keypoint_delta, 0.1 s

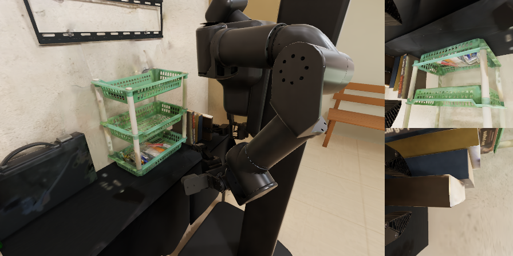R 93 593 1186, -85 14 51, 52 4 85, 53. L 11 465 628, -43 35 84, -16 -94 31, 105. Camera 680, 0 45 89, 100 0 0

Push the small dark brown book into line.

R516505490498500496503501504 L500500500500504499499496501
